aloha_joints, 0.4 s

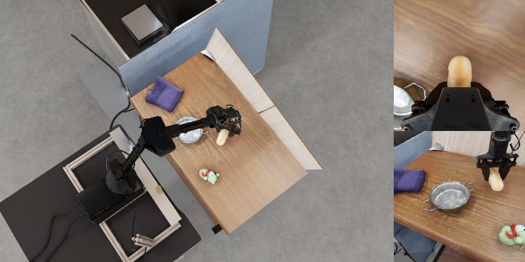R joints -7 25 -1 1 65 -41, 379 -42 45, -4 1 -100, 54 -84 -3, 31. Camera 69 -333 1356, 17 25 -95, 83 -55 0
[-0.122, 0.429, -0.018, 0.019, 1.127, -0.715, 0.61]

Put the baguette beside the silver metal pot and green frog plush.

[-0.123, 0.386, -0.032, 0.017, 1.144, -0.712, 0.00]
